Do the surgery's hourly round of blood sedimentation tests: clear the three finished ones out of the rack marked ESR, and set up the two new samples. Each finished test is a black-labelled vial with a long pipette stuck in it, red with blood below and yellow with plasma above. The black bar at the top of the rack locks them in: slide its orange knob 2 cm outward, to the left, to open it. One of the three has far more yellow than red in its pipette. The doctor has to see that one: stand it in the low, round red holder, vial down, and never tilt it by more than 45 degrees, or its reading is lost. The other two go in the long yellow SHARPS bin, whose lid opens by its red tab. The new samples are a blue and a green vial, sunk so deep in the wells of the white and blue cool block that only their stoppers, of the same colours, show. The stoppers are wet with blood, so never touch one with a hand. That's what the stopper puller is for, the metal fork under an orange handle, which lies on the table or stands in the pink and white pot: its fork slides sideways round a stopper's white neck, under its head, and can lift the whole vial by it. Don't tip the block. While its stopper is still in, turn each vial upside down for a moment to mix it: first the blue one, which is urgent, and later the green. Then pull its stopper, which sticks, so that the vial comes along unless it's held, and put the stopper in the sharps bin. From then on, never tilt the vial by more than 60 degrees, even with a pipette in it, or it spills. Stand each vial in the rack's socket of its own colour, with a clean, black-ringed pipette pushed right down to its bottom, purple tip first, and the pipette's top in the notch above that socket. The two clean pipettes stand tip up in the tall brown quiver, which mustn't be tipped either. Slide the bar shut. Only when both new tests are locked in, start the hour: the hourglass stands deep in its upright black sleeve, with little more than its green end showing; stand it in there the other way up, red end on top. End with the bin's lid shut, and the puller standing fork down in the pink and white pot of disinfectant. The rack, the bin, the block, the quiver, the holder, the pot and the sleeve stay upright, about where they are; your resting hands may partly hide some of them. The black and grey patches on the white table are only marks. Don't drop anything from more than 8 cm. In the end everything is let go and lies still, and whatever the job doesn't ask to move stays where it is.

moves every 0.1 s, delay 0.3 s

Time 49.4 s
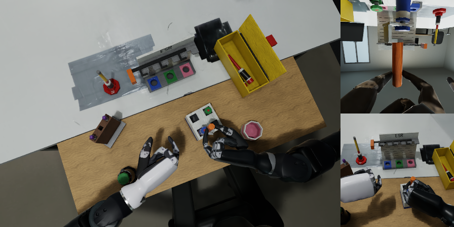C581 R524656268450513586414503450016e626659262 L490652258496555583600501505039e422621181

R489470521e494451525 L503499506499502500500
R487464527503499500490 L507497511500503500500
R486459530504498501490 L517493523502510500500
R486460530503498502490 L526491532502517500500
R487462530503499501490 L529489541504522500500
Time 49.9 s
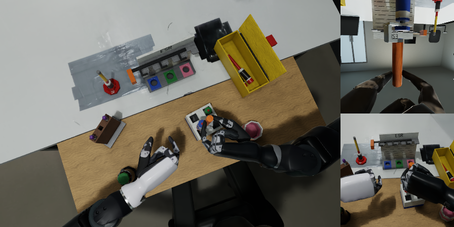C581 R520642274448513584415503447016e622643272 L491653260497556583600501503039e423621185

R488464528e495460510 L532487544505526500500e523507553
R489469523e496464508 L528489541504521500500
R491472519502499501490 L524490536503514500500
R494481511 L518493524502508500500
R497488508 L513494516501504500500
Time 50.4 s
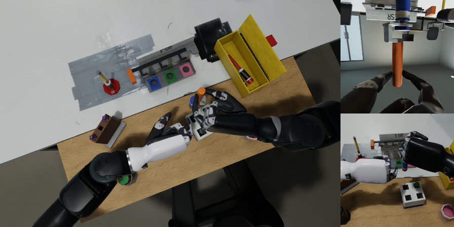C581 R514627287446511583416504445016e620628277 L504649277529553580594500466039e429623201

R498494503 L507497507
R499497501 L503499503
hold
Re500495501
Re500495501
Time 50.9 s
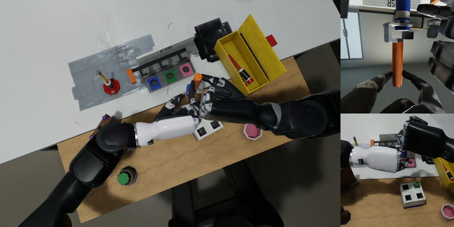C581 R512623291445510583417504444016e619622278 L509647284535552578591501459039e435623211

hold
hold
hold
hold
L501500504
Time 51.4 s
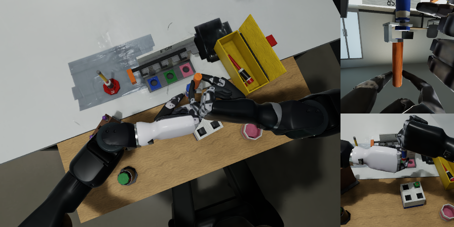C581 R512622291445510583417504444016e619621278 L510647284535552578591501458039e436623212

L501501508
L502503514
L502503518
L502502513
L501501507
L500500502501500500460
L500500501501500500460
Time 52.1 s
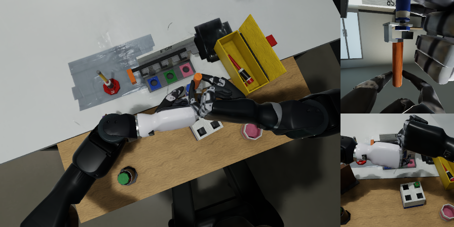C581 R512622291445510583417504444016e619621278 L510648290535552578591500459039e438624215

L500500500501500500485
L501500500501500500485
L500500500500500500485
hold
hold
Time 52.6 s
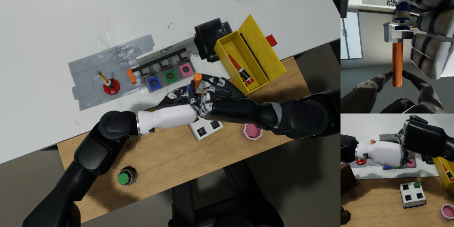C581 R512622291445510583417504444016e619621278 L510648290535551578591501458018e439624216

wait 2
R499502499
R499504499
R503504499
R507504499
R515503501
R521501501
R521501502 L496499496499500497490
R518501503 L492498492498500495490
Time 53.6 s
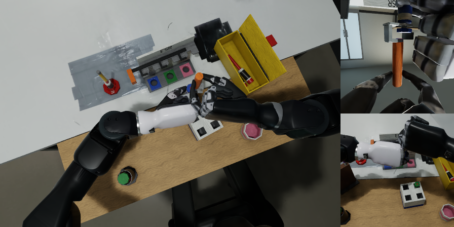C581 R514623291444510582417504444016e622621277 L510648290535551578591501458018e438625216

R510501502 L478494482492500482490
R505501501 L465488473487500470490
L468487481481497461490
L480485491476495454490
L491483493474497451490
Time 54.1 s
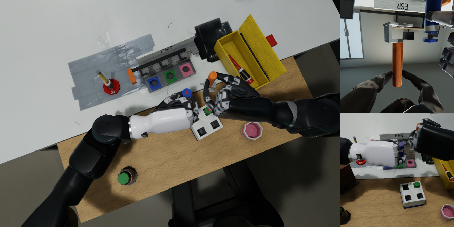C581 R520624292445510583417504445016e628620276 L505644283551549571586474457018e436629211

L496482491475498450490
L495481492475497450490e512552477
L495481492475497450490e516554476
L494490493472503451490
L495500496470509453490
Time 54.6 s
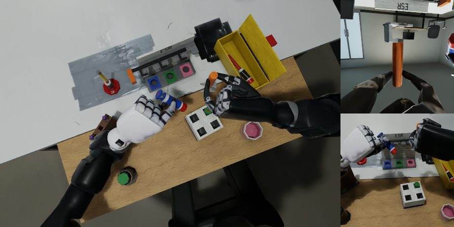C581 R520624292445510583417504445016e628620276 L499631280577520560531405492018e435645200

L494503499469511455490
L495502499469511455490
L495499499470511455490
L495498498471511455490
L495495498475509462490
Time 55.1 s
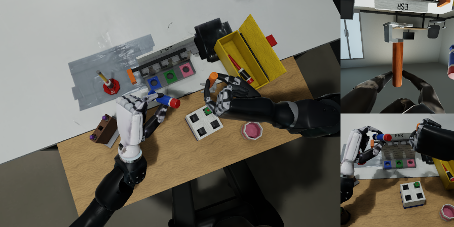C581 R520624292445510583417504444016e628620276 L494627280584479550453426548018e442661194

L495493499479507468490
L496493499488504480490
L499494498497502491490e492490503
L499498500499501496490e486484502
L498500501
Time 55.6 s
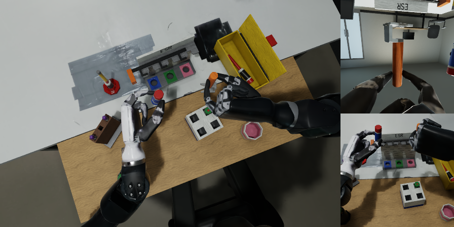C581 R520624292445510583417504444016e628620275 L491626281570453554436492576018e445666193

L499498500506497509490
L502498499511496516490
L506501498520494529490e488484501
L507503498528491541490e487482502
L508506499529489546490
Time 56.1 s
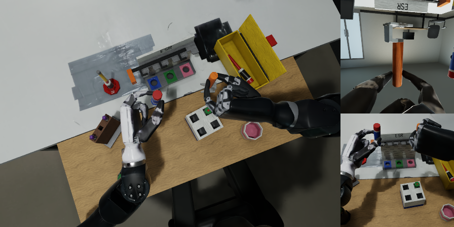C581 R520624292445510583417504444016e628620276 L492625280572454552435482574018e442662193

L506505500529488545490
L506503500530489544490
L505502500530489544490
L504507502529493545490e494484508
L503512504528496547490e494482509
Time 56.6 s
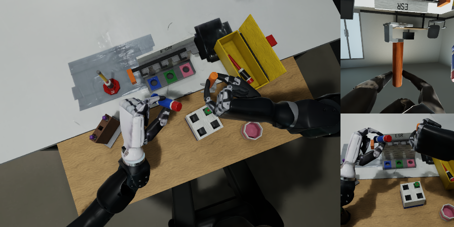C581 R520624292445510583417504444016e628620276 L498627277585490551472409530018e438656195

L500518508526499547490
L500520509525502548490
L501520510525502550490
L502518509525502550490
L508513511523502544490
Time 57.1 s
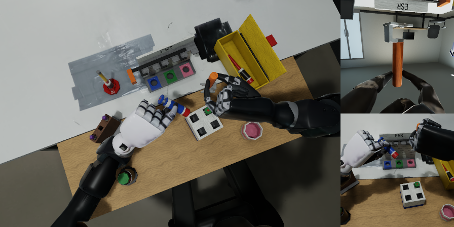C581 R520624292445510583417504444016e628620276 L501638278573531560553418479018e436646201

L514509514520502538490
L521504518514501529490
L526499520510501520490
L522498516507501513490
L515499512504501507490
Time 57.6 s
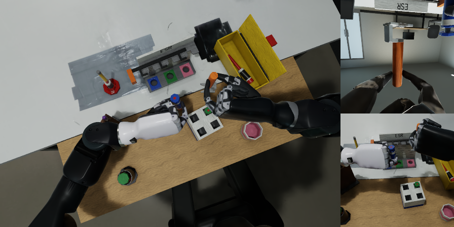C581 R520624292445510583417504444016e628620276 L504649285541552575591487460018e435631209

L507499507502500503490
L502499503
hold
hold
hold
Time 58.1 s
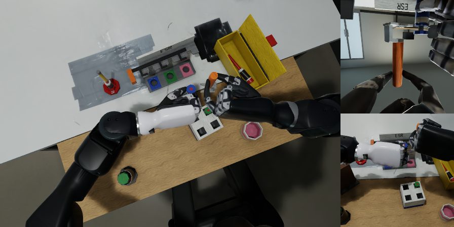C581 R520624292445510583417504444016e628621276 L510648290536551578591500458018e439627216

R497501500
R493502500
R489502499
R485502497
R484501499
R484500499
R485500499
R484500497
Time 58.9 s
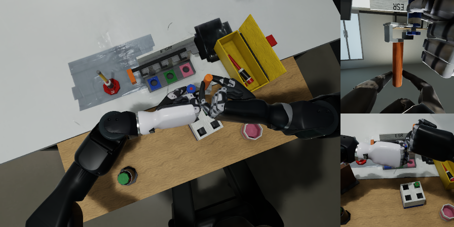C581 R516624290444510582417503444016e624621277 L510648290535551578591501458018e439627216

R485500496e484494504 L503499499
R486499495e486494504 L505499498
R490497495 L506498498
R492497495 L506498498
R494498495 L505498498
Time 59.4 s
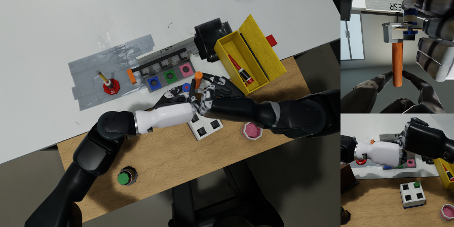C581 R512625293447511584416504446016e620621278 L508650291532553579592502461018e439627215

R494498495 L504498498
R494498495 L503498499
R495499495 L502499499
R496499495
R497500496
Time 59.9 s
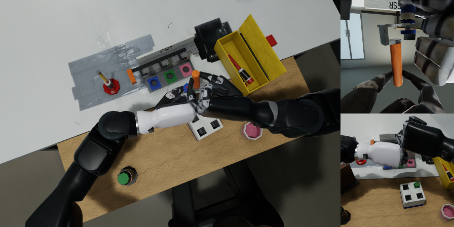C581 R511624293447511584416504446016e618620278 L509649291533552578592502460018e439627216

R497500496
R498500497
R498500497
R498500497
R498500497
R498500497
R499500497
R499500497
R499500497
R499500497
R499500498
R499500497
R499500498
R499500498
R499500498
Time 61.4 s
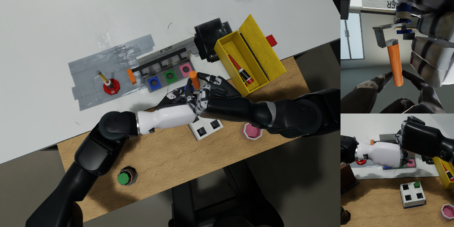C581 R510624292446510584416504446016e618620278 L509649290534552578591502459018e439627216

R502499497
R505499496
R511499497
R516499498 L498500502
R516500500 L496501503
R515502503 L494501503
R511503505 L493502503
R509503507499503499490 L494502502
R507502509499503499490 L497502501
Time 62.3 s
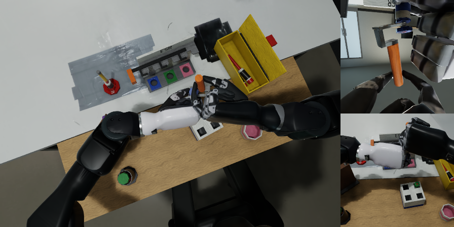C581 R514623289443509582418504443016e621620278 L512649289537552577590501457018e439627216

R507502509499504499490 L498501500
R507501510500504499490 L498501500
R507501510500503499490
R506502508
R504502505
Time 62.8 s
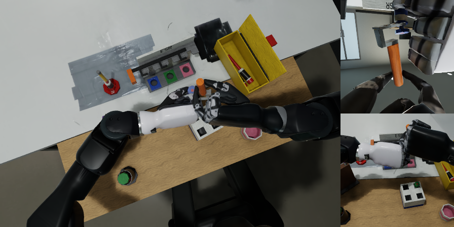C581 R514623288443510581418503442016e622620277 L511649290536552578591501458018e439627216

R502501502
hold
hold
hold
Re500485501
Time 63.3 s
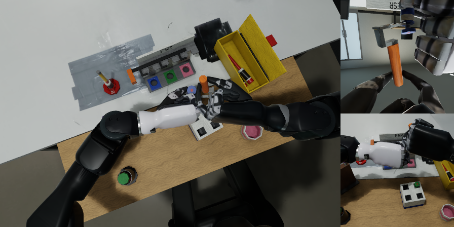C581 R515623290444510582418503443016e623617277 L511649290535552578591501458018e439627216

Re499470501
R500497501e498461501
R499494501e495457500
R500495500
R501496502
R502500502
R502503502
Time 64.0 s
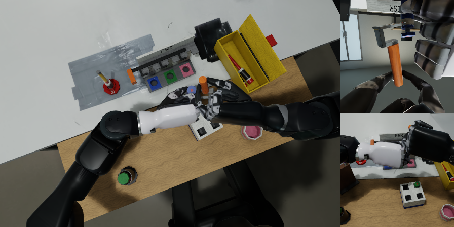C581 R515624289444511582418505443016e623608277 L511649290535552578591501458018e439627216

R501502501
hold
hold
hold
hold
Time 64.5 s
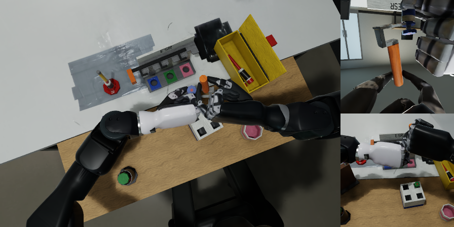C581 R516624290444510582418504443016e623605277 L511649290535552578591501458018e439627216

hold
R499501501 L501500499499501498490
R497501501 L502500498497501495490
R494502501 L502502497494501489490
R492502500e494518503 L501504496492501485490
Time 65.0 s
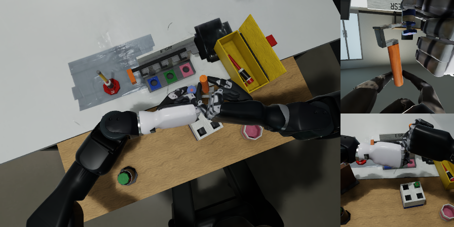C581 R516624290444511582417503444016e622605277 L510649290536552578591501458018e439628216

R491502499e493521503 L501507496492501485490
R492505499 L502507496492501486490
R495507500 L502505497494500490490
R496504499 L502504498496500494490
R498502499 L502501499498501497490
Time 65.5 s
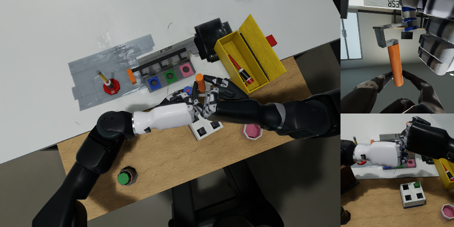C581 R513624290444511582418503444016e621608278 L510650288548552571588476459018e440632215

R498502500e498508501 L502500499
Re498508501 L502499500
R499502500 L502499500
L502499499
L502499499
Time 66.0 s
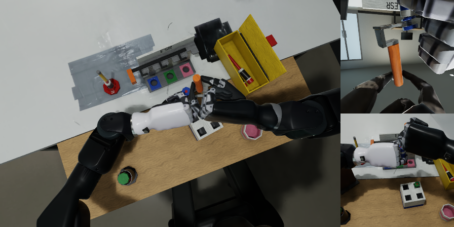C581 R512624290444511582418503443016e620610278 L510651288550552569587471460018e440635214

hold
hold
hold
hold
R499500500
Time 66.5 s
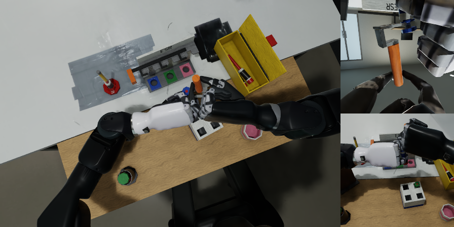C581 R512625290444511582418503443016e620611278 L511651288550552569586470459018e440635214

R497499500
R495500501
R493500502500501500490
R490501502
R488501500
R487502499e487508502
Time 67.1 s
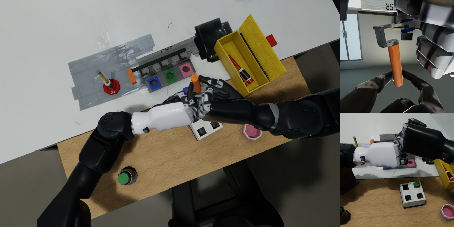C581 R511625291445511583417503444016e618612279 L511651288550552569586470459018e440635214

R485501498e486509502
R486500498 L503499498
R487500497 L504499498
R491499494 L505498498
R493499493 L506498498
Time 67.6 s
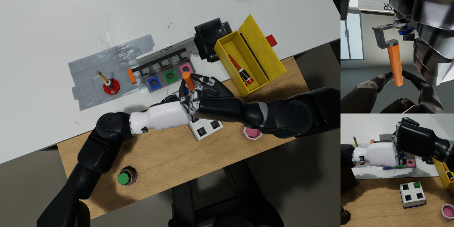C581 R506626293447511584416505446016e614614279 L509652289549552570587470461018e440636214

R495498494 L506497497
R495498494 L507497497
R495498493 L507497497
R495498493 L506497497
R495498494 L506497497
R495498494 L506497497
R495498494 L506497497
R495498494 L506497497
R495498494 L506497497
R495498493 L506497497
R496498493 L507497497
R498497493 L506497497
R501496492 L506497497
R506494492500497501490 L506497498
R510492493500497501490 L505498499
R515493495 L502500500
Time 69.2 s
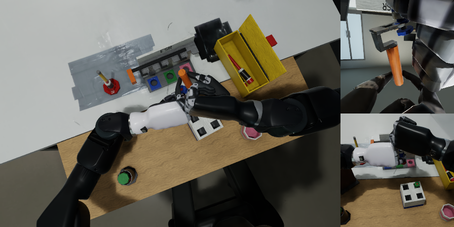C581 R505627293448511584415505447016e613614279 L509652289549553570587470461018e440636214

R519494495 L498501501
R529502496500500502490 L494503503
R538510498 L494502503
R546520495501502503490 L496502502
R550525493501503504490 L497502501
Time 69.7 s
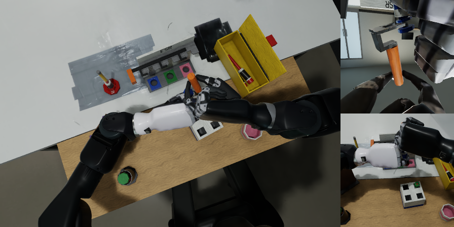C581 R512624290445509583417504444016e621615277 L512650287552551568585469458018e440636215

R547537486500503505490e545544476 L499502494501499504490
R543543481501504506490e540556472 L502502487503499507490
R536552475499504507490 L503500481504501508490
R530556473498503508490 L504499480504501509490
R528558474497503507490 L503498480504500509490
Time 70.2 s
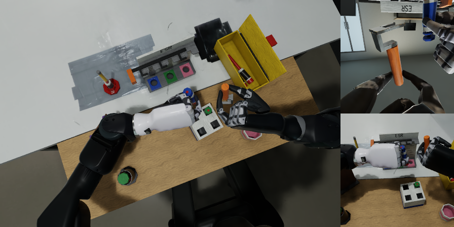C581 R531632285446495584416501446016e639628269 L512651286548553570588474459018e439635213

R528561475497503506490e526562447 L504497479504501509490
R531559480497503505490e529553441 L504498479504501509490
R536559484496504504490 L504498479504500509490
R540554488496503502490 L504498481503500508490
R543551491495503501490e521552392 L504498484503501507490
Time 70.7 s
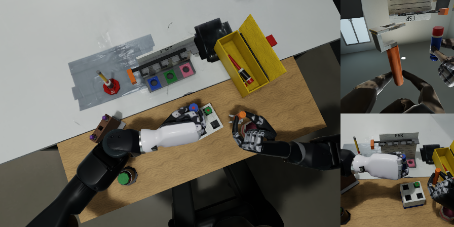C581 R544652273451481585415491449016e650653248 L514651276541555573590491457018e435630209

R543543494494505502490e509543400 L502498489502501505490
R540538495494506502490 L501499493501500503490e497488499
R527529496494504501490 L500499497e498489500
R516518497495502501490 L500498499
R508506499e496506483 L499497500
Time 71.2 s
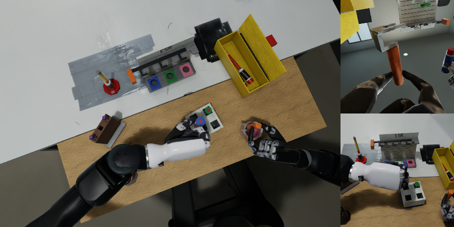C581 R561670270452479585414489450016e658672216 L515651270535556575590502457018e432626206

R503500499e497505490 L499498501
hold
hold
hold
hold
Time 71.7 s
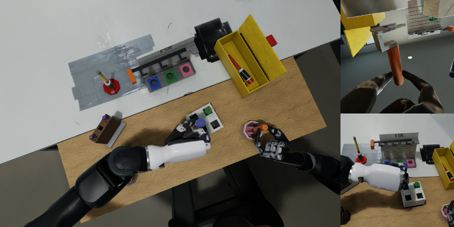C581 R565674269454481587413487452016e657676204 L515651269535556575590503457018e432624206

hold
R501503500501499500490
R503506501501498500490
R504512502501498500490
R504515503502499500490e484515484
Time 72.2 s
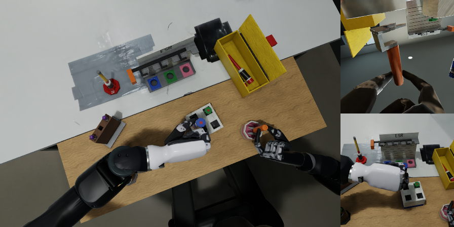C581 R565674269453482587414487451016e656677203 L515650269535556575590503457018e432624206

R503519502
R501521501
R500521500
R500518501
R500511501
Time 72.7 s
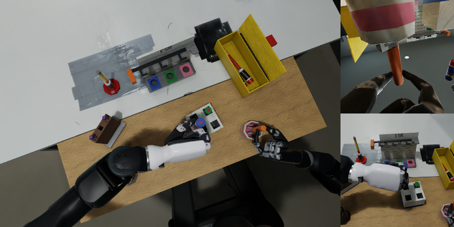C581 R566682269450481585415489448016e651681199 L515650269535556575590503457018e432624206

R499505501
R499501500500500500527e489506493
R500500500501500500527e491505494
R500500500500501500517
R499500499500500500506
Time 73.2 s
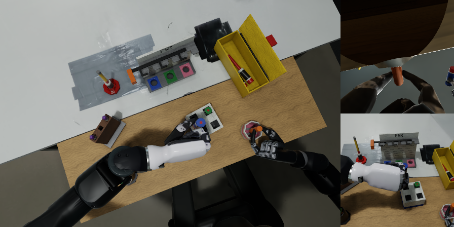C581 R566687270451480585415488448018e645685195 L515650269535556575590503457018e432624206

hold
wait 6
R500499500499500498500
R500498499497499497500
R501497498493498493500
R503498498489498489500e519488500
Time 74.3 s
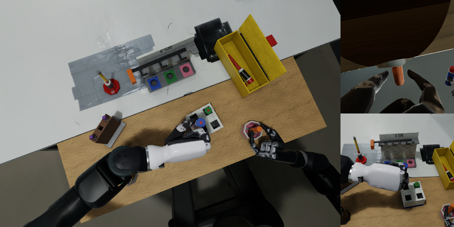C581 R566687270451482585415488449034e645685193 L515650269535556575590503457018e432624206

R504494496488498487500e524484506
R504492497487498487500
R503493495487497486500
R502494495488496485500
R502492497490496486500e528470538
